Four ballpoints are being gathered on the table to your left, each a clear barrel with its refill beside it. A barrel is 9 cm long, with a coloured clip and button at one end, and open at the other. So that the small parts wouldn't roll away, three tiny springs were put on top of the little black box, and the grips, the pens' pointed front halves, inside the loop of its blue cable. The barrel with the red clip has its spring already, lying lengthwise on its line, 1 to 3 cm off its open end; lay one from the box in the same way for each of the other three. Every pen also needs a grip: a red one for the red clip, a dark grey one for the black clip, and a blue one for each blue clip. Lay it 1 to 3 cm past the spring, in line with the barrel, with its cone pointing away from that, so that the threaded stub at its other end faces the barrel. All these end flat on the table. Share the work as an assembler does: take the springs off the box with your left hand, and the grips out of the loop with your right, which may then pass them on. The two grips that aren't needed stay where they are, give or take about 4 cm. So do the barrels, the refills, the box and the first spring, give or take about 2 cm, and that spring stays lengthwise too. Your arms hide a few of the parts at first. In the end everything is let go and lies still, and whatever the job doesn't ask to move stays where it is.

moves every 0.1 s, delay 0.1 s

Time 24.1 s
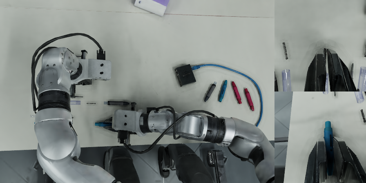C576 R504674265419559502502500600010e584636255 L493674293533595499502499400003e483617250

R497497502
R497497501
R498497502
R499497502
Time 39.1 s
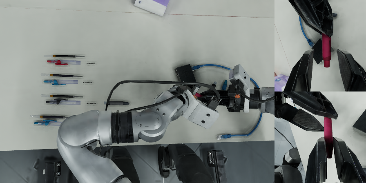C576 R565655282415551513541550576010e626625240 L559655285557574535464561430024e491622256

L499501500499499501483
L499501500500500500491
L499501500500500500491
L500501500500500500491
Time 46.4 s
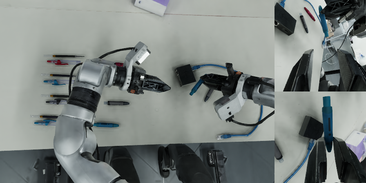C576 R565652294438569537445428542010e626608247 L543650286597522489514413452032e489625253

R473481501535481503491 L506497496492498495500
R481487500524484501491 L507499499497499497500
R488492498515489500491 L511499500
R494495499507495501491 L519499502
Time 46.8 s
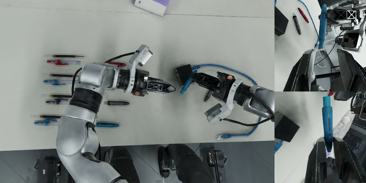C576 R557647294429553546441419504010e626610247 L545649286598516489510409460032e490627253

R496495500504498501491 L525498504
R497496500 L523498504
R497496500 L516498503
R497496499 L507498502
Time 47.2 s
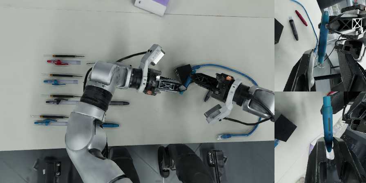C576 R557647294428552546441419499010e625610247 L553649287598515489510409460032e493628254

R498496499 L504498500
R499496500 L502498499
R500497501 L502498499
L502498499
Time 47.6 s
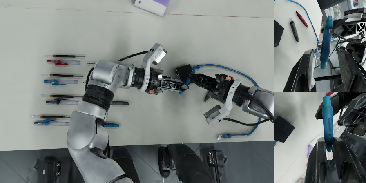C576 R556646294427551546442419498010e625610247 L553649287598516489510409460032e494629255

L502498499
L502498499
L501499499
hold
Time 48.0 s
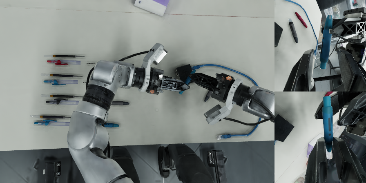C576 R556646294427551547442419498010e625610247 L554649287598515489509409460032e494629255

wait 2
L501501500503501499500
L500501500506502498500
L500503501507502498500
L499505500506501499500
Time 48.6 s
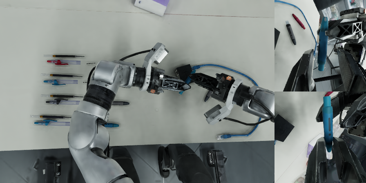C576 R556646294427551547442419498010e625610247 L554648287599512488506410456032e495629255

L499505501503500500468
L499503501502500501468
L499502500501500501482
L499502500500500501491
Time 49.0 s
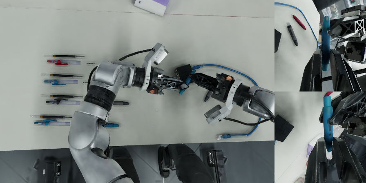C576 R556646294427551546442419498010e625610247 L554649287599512488505412453010e495629255

L499501500500500501491
L499501500500500501491
R500500500500500500523
R500500500500500500523
R501500500500500500517
R502499499 L500501499
